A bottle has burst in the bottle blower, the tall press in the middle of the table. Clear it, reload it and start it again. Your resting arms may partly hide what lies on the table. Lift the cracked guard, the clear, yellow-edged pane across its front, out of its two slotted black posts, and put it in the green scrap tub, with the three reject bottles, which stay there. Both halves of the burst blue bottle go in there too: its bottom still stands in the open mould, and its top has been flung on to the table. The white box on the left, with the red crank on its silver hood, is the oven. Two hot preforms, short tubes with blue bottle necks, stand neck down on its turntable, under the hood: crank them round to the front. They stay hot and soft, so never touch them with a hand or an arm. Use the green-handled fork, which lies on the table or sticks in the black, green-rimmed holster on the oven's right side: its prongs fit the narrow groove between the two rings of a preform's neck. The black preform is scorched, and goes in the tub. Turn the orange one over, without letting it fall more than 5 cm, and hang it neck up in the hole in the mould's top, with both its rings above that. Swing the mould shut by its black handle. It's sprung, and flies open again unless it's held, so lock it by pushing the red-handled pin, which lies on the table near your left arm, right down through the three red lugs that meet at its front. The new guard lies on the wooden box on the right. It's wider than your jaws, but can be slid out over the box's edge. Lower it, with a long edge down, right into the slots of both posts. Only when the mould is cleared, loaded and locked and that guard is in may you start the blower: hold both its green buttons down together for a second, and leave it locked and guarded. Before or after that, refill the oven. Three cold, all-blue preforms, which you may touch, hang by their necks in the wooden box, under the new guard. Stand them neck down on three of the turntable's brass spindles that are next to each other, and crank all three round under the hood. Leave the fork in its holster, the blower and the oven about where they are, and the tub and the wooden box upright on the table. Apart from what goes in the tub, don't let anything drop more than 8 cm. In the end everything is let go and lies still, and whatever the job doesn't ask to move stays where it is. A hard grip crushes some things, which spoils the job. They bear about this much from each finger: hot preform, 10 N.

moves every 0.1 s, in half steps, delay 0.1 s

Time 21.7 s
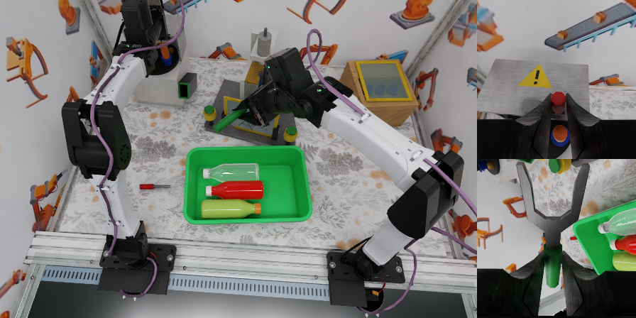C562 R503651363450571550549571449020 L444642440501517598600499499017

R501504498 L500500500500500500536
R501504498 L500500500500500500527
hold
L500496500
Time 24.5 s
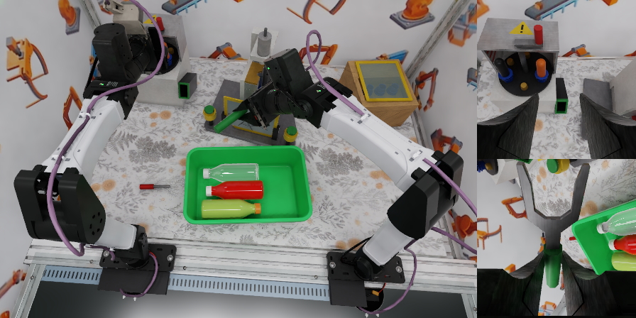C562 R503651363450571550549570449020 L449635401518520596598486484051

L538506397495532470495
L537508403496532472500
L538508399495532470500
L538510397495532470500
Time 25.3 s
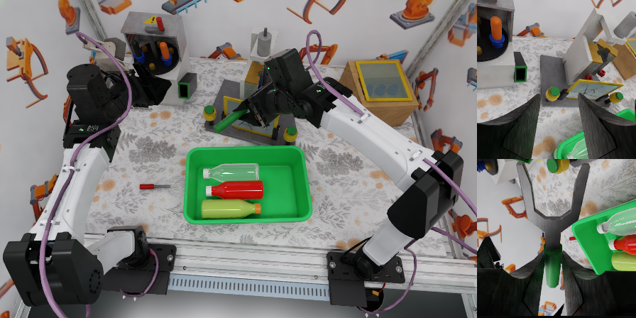C562 R503651363450571550549570449020 L455638375545515588584459464047

L542506416500524473495
L553506418503520470495
L568516421501520471500
L578516429500520471500
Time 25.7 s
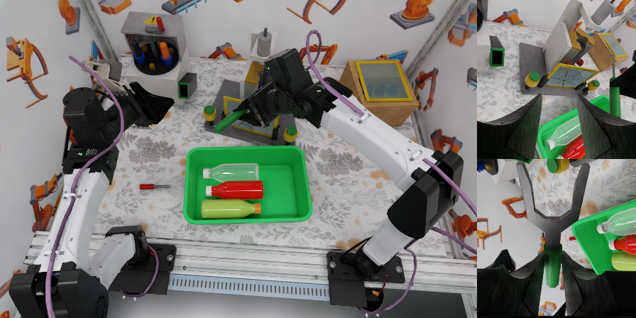C562 R503651363450571550549570449020 L459642363553511584575447460042

L583510440500520473500
L576514448498516476500
L566512456499512478500
L555506463501508479500
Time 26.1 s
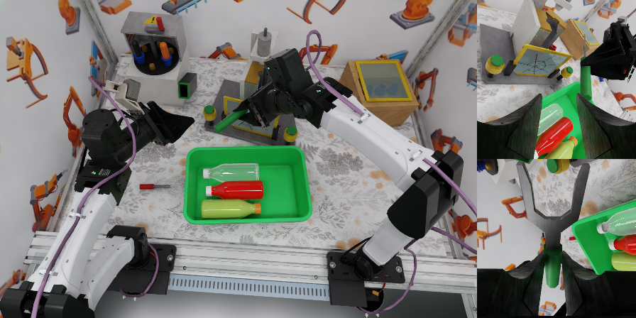C562 R503651363450571550549570449020 L473646353566507575561437452042

L543502472502504483500
L533498476505502485500
L525496482505500487500
L519496483506498488500
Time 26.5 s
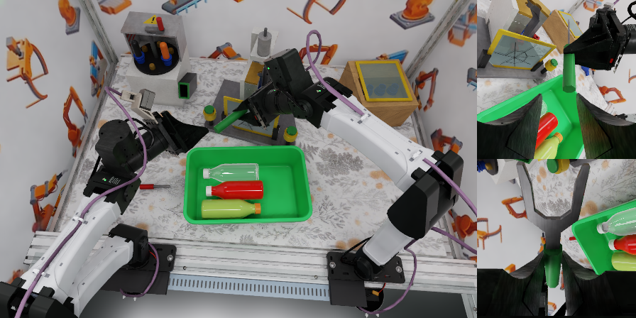C562 R503651363450571550549570449020 L482648348571504570553431451042

L515496486506498490500
L513496487506498492500
L511496487506498492500
L513498487506500492500
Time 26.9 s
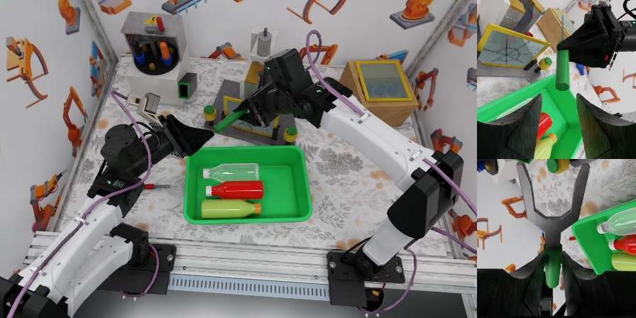C562 R503651363450571550549570449020 L485648347572503569550429451042

L513498485506500492500
L509498488506500492500
L504496491505498495500
L501494494505496497500
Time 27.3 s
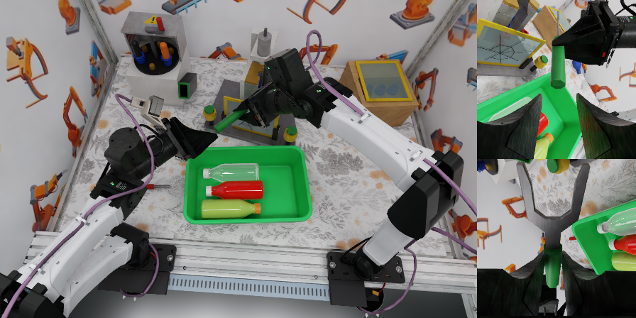C562 R503651363450571550549571449020 L487649345573502568548428450042

L499494494505496497500
L499494494505498497500
L499494494507498496500
L499496494505498497500
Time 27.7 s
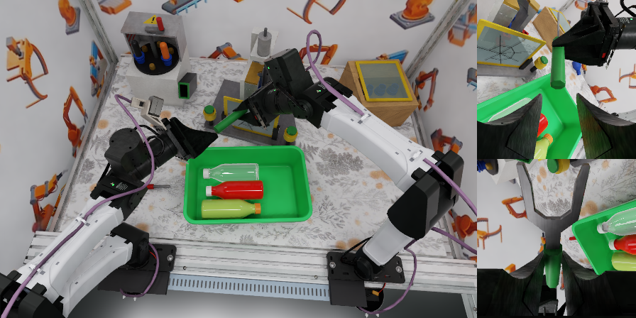C562 R503651363450571550549571449020 L486649345572501569548428450042

L499498496
hold
hold
hold
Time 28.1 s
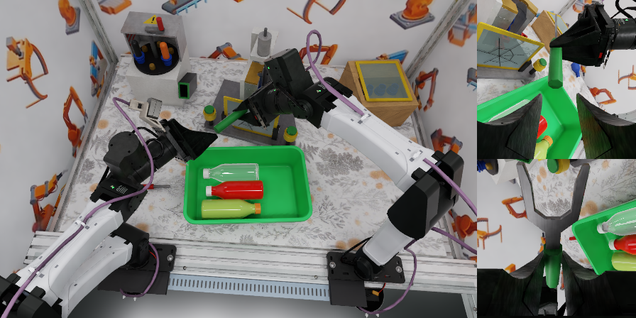C562 R503651363450571550549571449020 L486648345572499570548429449042

hold
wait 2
L504494507504498499500
L506488517505496497500
L520486532505496495500
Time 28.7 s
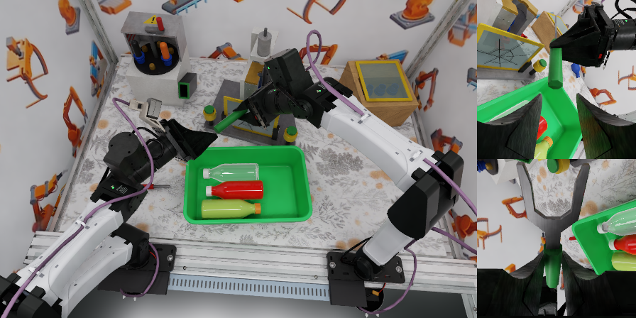C562 R503651363450571550549571449020 L486647345572497570548429448042

L528486543503496495500
L536496549499498496500
L533488544499498496500
L529468538504498493500
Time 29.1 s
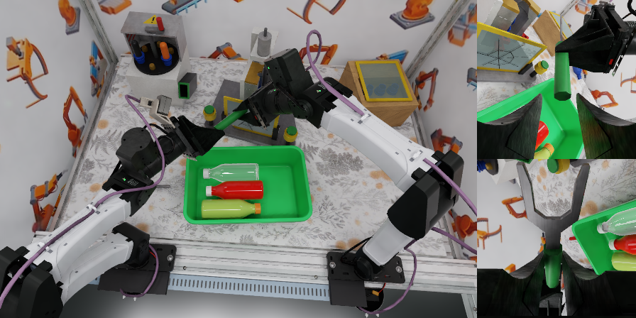C562 R504651363450571550549570449020 L492653351572502570548426453042

L521454528508498492500
L518460527507500494500
L516470523505500495500
L518474523
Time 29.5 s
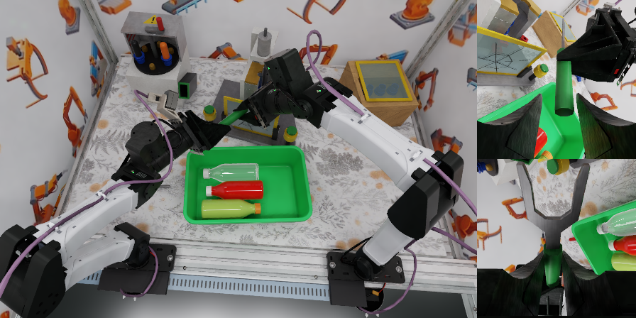C562 R504651363450571550549570449020 L494652353571500570547426452042

L519478520503502497500
L519476520
L519474522503502497500
L514472517
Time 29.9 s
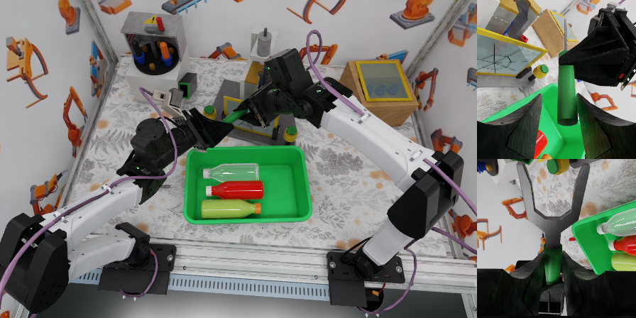C562 R504651363450571550549570449020 L497653355572501569547426453042

L509472514503500497464
L507472511503500497464
L503480514502498500479
L499486515500498500487
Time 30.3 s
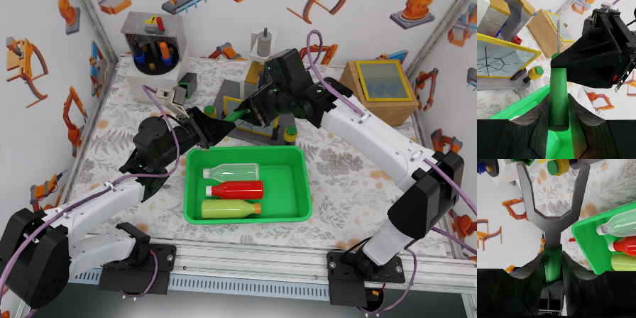C562 R504651363451571550549571449020 L498651355573500568545425451020

L499486515502498500487
L499486515502498500487
L499488513
R495502495 L498488511
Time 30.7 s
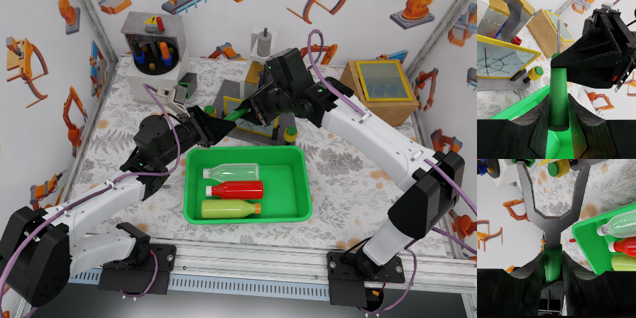C562 R504651364451571551549571449020 L499651355574500568545425451020

R494502493 L496490509
R494504493 L496490507
R494504493 L497490505
R496504491 L497492505
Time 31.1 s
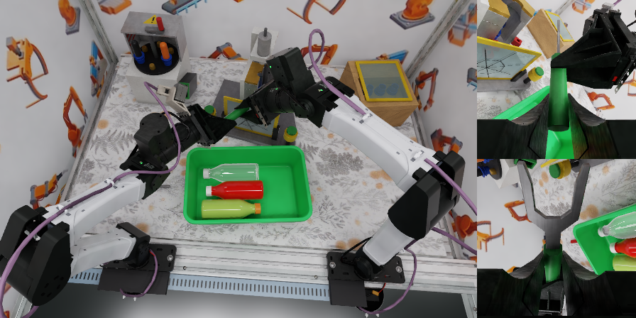C562 R505651364451570552548571449020 L499650356574500568545426451020

R496504491 L497492505
R496504491 L497492505
R496504493 L497492505
R496504493 L497492505
R496504493 L497492505
R496504493 L497492505
R496504493 L497494503
R496504493 L497494503
R496504493 L497494503
R496504493 L499494502
R496504493 L499494502
R496504493 L499494502
R496504493 L499494502
R498504492 L499494502
R498502492496498501490 L499494502
R500504490496498499514 L499494502
R501504485494498499510 L499494502
R508502480493498497523 L499494502
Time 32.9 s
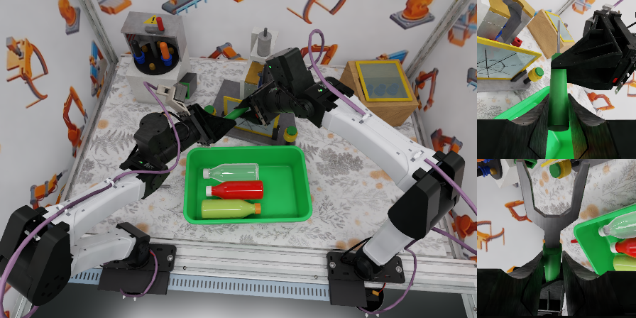C562 R503651363450570551548571449026 L498650357573500569545425452020

R531500491493504496514 L504498493
R553480488494504493509 L507500488505508503490
R567458478497504495500 L512504483503512503490
R564462485499506494500 L512506483501510504490
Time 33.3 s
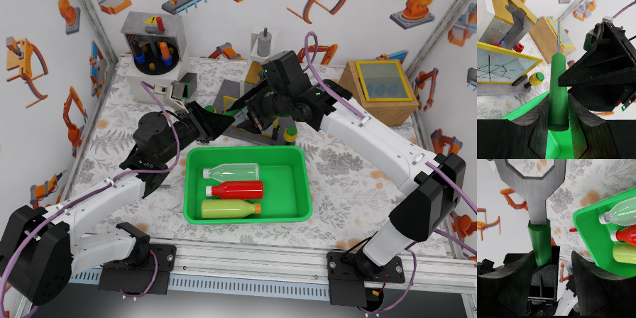C562 R501649358446571546550571450045 L498649357572498570545425452020

R564458502509500494500 L501504494503510503490
R556456530522496497500 L494504499503512503490
R552472548530488495500 L471518509498506500490
R555480561535484492500 L460530511493502497490
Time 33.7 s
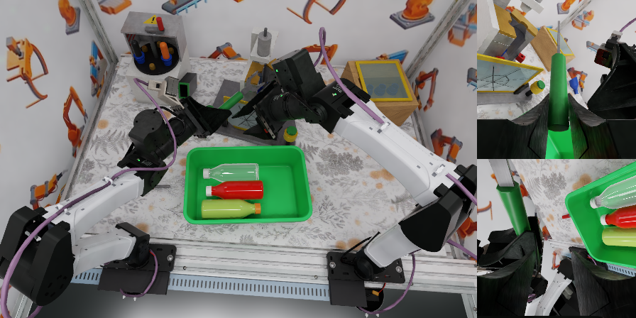C562 R505645351443572540555570454045 L494645361568494573546426451020

R551484560535486492500 L467538501489506498490
R549492561537484491500 L463552492486502491490
R549496563537482490500 L458570485480498486490
R548498565535486492500 L464578479478500487490
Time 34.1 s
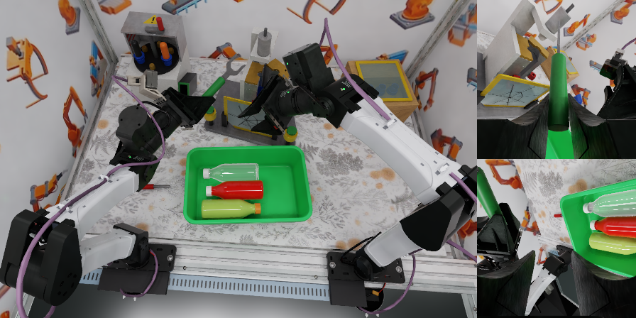C562 R509645352440570538563571470045 L484642368559488580546424454020

R550504564535484490500 L459568481479496482490
R550510564536482488500 L451548485486492476490
R545512563532486488500 L460542485489494480490
R548516565534484488500 L452548487487492478490
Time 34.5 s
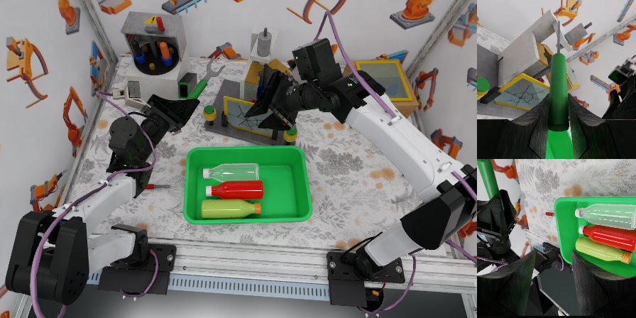C562 R513645354436568537569571488045 L473647370548485587542417463020

R550522566534482486500 L448556489482490477490
R548522565530486487500 L458562489481492480490
R550528566529484485500 L455572492477490479490
R552534564529482485500 L451574493474490475490
